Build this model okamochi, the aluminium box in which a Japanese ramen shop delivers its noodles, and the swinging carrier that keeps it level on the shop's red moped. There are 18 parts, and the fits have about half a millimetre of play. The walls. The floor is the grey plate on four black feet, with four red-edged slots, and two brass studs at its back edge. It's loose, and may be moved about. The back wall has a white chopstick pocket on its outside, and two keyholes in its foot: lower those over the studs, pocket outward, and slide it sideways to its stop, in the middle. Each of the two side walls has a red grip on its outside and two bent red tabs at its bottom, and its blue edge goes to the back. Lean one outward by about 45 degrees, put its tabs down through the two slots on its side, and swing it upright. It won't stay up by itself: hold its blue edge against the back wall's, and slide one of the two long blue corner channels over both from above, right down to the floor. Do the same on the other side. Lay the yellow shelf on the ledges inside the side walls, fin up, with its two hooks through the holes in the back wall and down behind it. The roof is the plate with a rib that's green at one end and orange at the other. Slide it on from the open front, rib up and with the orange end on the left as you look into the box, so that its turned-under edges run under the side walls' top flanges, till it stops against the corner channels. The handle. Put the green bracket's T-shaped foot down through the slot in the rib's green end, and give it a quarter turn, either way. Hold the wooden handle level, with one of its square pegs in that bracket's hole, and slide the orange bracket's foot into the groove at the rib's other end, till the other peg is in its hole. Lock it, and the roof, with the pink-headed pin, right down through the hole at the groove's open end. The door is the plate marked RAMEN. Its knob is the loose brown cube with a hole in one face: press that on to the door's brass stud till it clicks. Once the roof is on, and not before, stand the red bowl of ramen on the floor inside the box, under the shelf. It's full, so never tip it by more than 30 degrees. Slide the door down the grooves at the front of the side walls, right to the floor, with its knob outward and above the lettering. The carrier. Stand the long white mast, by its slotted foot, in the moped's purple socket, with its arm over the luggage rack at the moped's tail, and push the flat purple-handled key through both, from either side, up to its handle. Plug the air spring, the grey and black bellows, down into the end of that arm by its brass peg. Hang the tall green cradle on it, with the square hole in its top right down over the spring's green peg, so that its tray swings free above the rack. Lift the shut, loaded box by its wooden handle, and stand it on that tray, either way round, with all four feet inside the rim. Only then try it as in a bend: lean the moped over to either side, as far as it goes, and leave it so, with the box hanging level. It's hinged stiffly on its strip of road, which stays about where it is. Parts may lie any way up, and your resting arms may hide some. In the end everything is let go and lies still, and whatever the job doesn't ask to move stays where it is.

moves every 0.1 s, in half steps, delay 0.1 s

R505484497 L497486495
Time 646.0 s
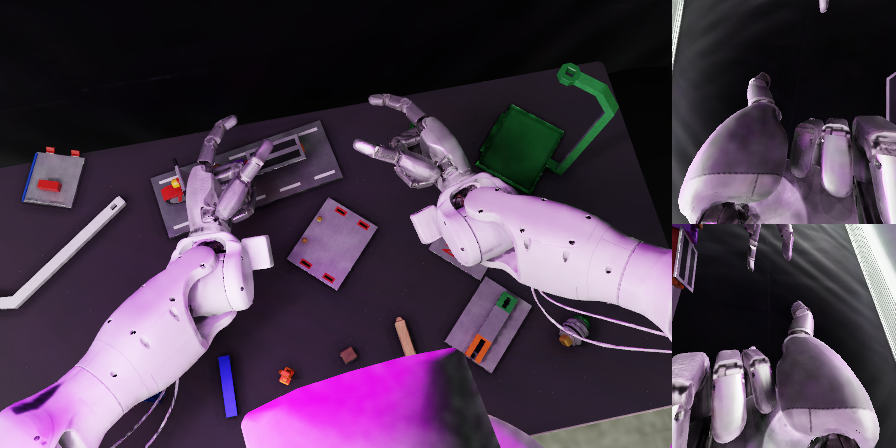C572 R511715355402504521480450416094e610670280 L471715351568485571449561561096e416682238

R510468494 L494472492
R522432489 L485440486
R528404483 L482412476
R536390483 L474396472
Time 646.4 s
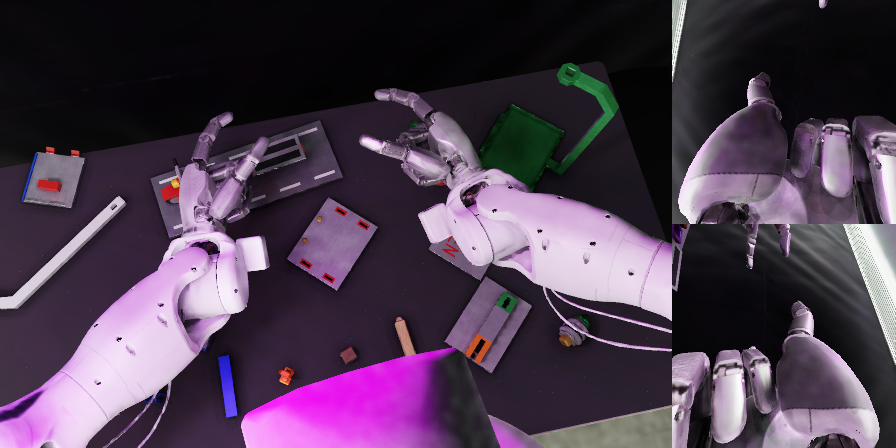C572 R515701352402504521480450416094e616664277 L469703348569485571450561561096e411677234

R540386482501500496500 L473390470
R553398481505498489500 L464400463499502510500
R563412482507498481500 L457412461497504518500
R579436482510496470493 L441432457497504528493
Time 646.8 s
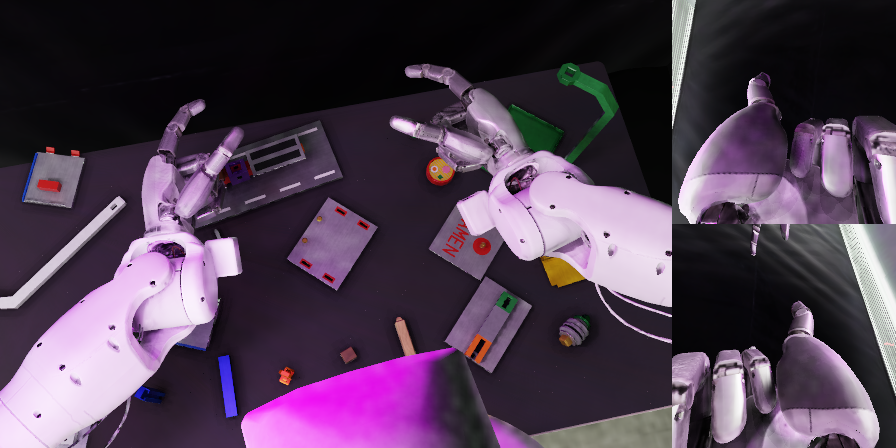C572 R525680348403511520477453414094e628652267 L463682340571491570447559561096e402665224

R592452482514494462493 L432446453497506534493e465444422
R608474484517492453489 L419466447494510546490
R620490485519490445492 L410478442493512556493
R626500485521490439489 L399492437491512562490
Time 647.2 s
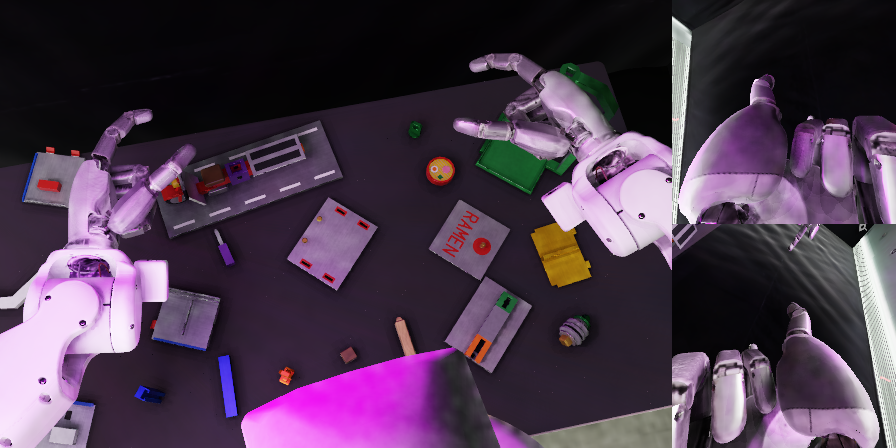C572 R547673344411542517471474408079e638645251 L447674329575519564435541564082e396654207

R628502485521490437493 L395500436490514566493
R630504486521490437489 L393504436490514568490
R630504486521490437493 L393504436492514568494
R629504483521490437489 L393502436492514568490
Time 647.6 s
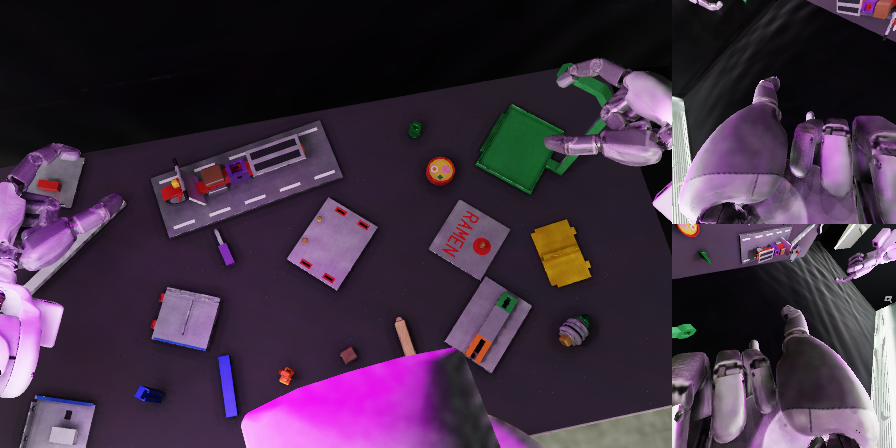C572 R574674341439576520474504404063e643643236 L425674315561559553430510571067e396650189

R627504483521490439492 L395502436490514568493
R627504483521490439489 L396502434490514568490
R627504483521490437493 L396504434490514568493
R610504484517492446492 L398504435490514566490
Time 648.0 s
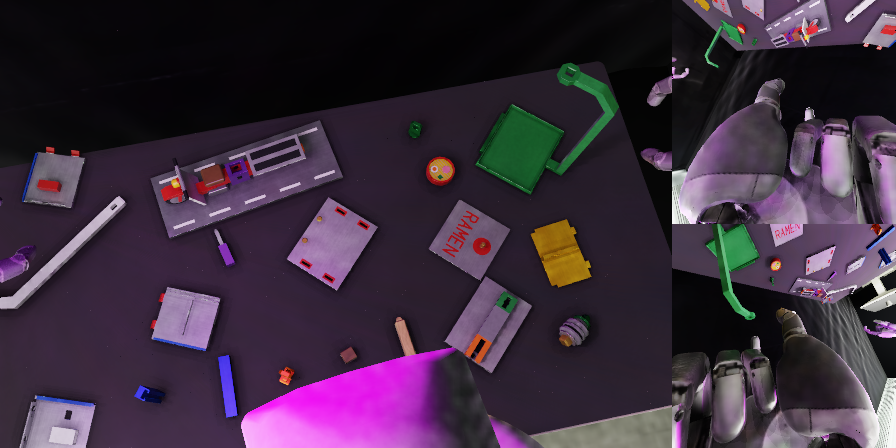C572 R601675337478592531490529405048e643643224 L403675302528586542441480579053e398649177

R593504486514492456495 L399504435490516566494
R562504492510494470500 L415504446491512556493
R536502495505498483500 L430504454492510544500
R516500496502498492500 L455502469496508530500
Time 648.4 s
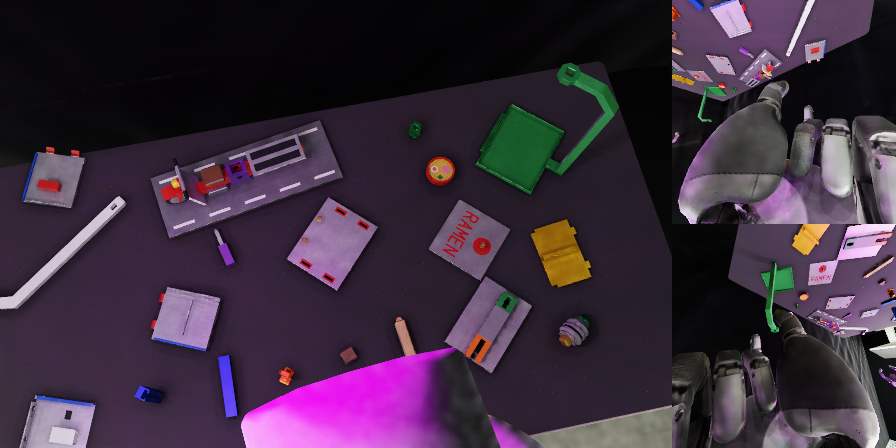C572 R615676335499593537502537407043e643642218 L385676290493593535462465585041e401648170

R505500497 L472502482497504518500
L488502492498502508500
L497500497
hold
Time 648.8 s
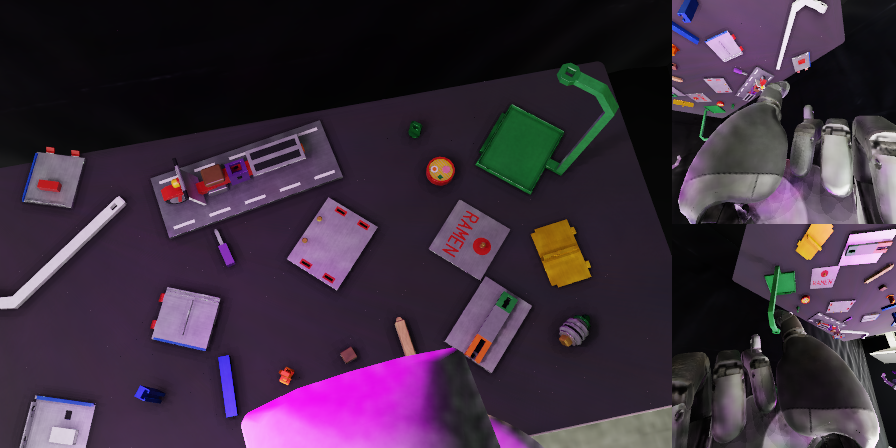C572 R616676335499593538503538407043e643641217 L381676288486593534466463586041e402647168

hold
L512504508499498504500
L526508518498498508500
L546536537498498514500
L561562552497496520500
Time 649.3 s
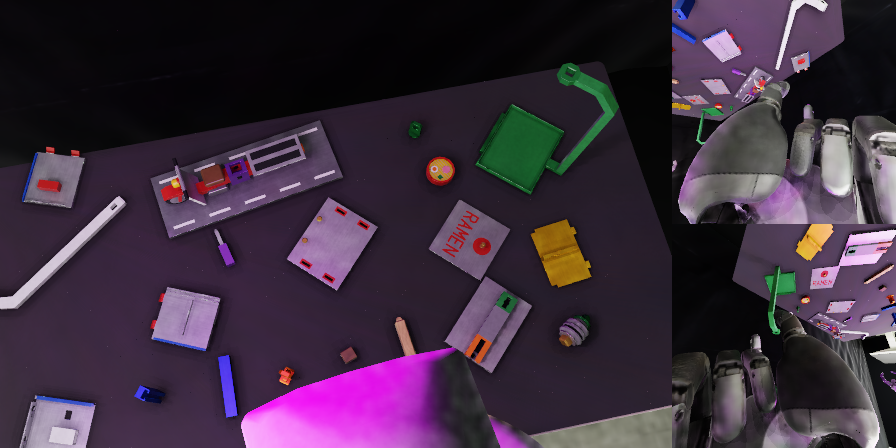C572 R616676335499593538503538407043e643641217 L387680292480592533467461586041e401648172

L559588557499492512495
L546606558501488502495
L526618551500484492500
L511624544500480485500
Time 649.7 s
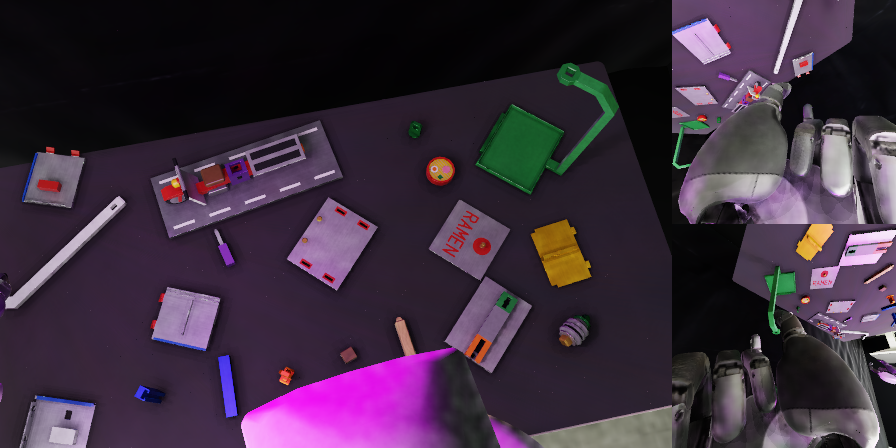C572 R616676335499593538503538407043e643641217 L396701304474591531460460583036e397650186

L498626539496474482500
L489628534493470481500
L479626530491468481500
L476624527487466480500
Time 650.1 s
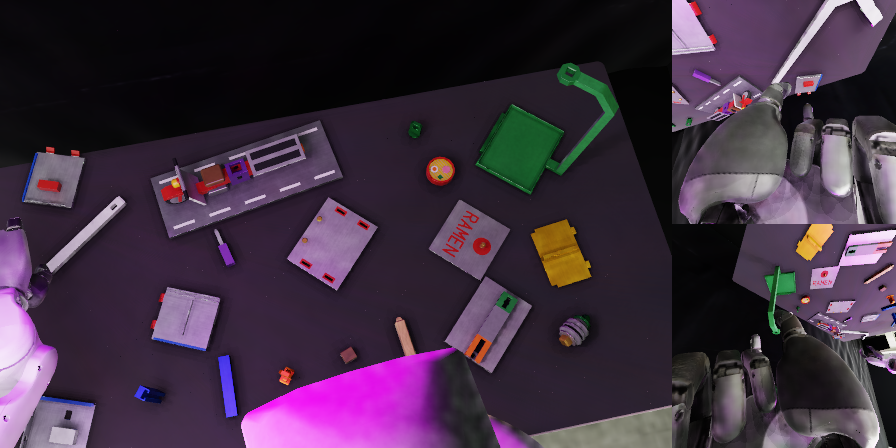C572 R616676335499593538503538407043e643641217 L392728311481596522437471572036e396656203

L476606520488470484500
L477588515489476489500
L483558508492486492500
L492534506495492495500
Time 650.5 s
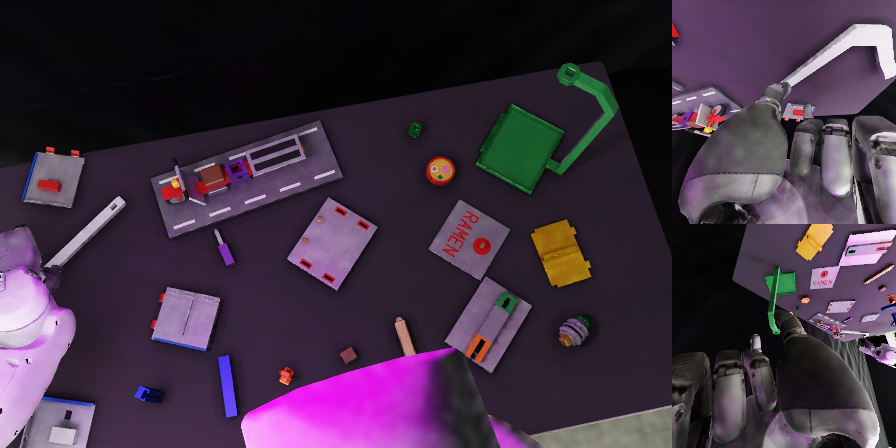C572 R616676335499593538503538407043e643641217 L387747314488599511423483562036e398662216

L495516503
hold
hold
hold
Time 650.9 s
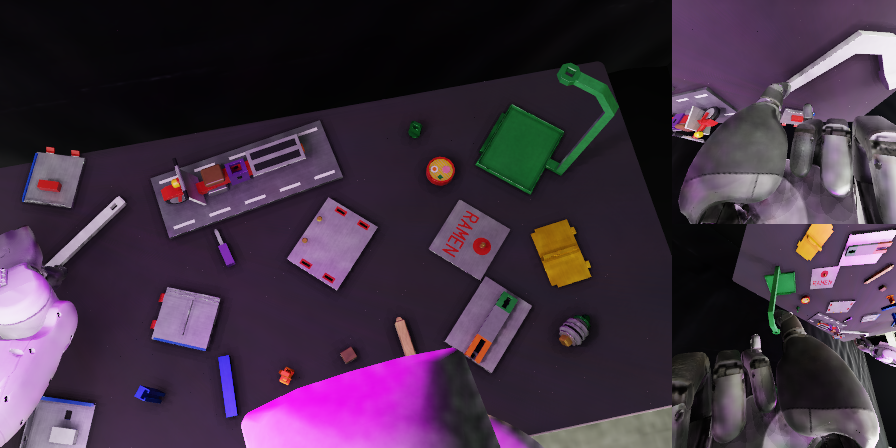C572 R616676335499593538503538407043e643641217 L387749315489599510422485561036e399664218

L498510499
L498522499
L498536501
L497544503
L499534502
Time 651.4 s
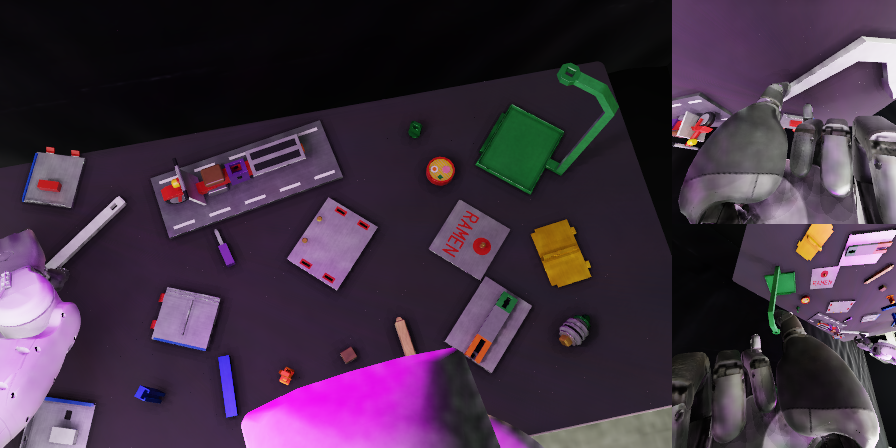C572 R616676335499593538503538407042e643641217 L385755315488599510422485560036e400666220

L499522502
L501512504498500499484
L505506505498500499484
L503504505500500500484
